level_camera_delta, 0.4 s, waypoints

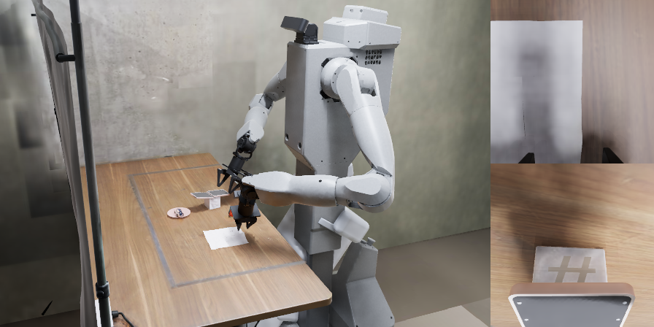R -89 825 1953, -45 85 -29, 55 0 -84, 89. L -9 861 1653, -11 93 36, 96 0 29, 34. Camera 901, 0 34 94, 100 0 0

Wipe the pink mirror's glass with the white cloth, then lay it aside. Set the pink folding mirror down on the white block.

R494518496501499500497 L504529504500500500497
